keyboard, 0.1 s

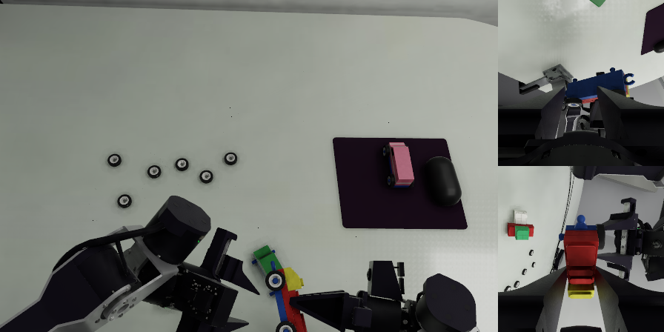R 75 673 133, -98 8 19, -13 -96 -25, 31. L 2 655 123, 68 73 -6, 36 -25 90, 39. Camera 885, 1 89 46, 100 -1 0

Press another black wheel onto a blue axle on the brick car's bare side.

R> i6 q1 l1 x14 L> a3 f5 w13 k1 q3 z8
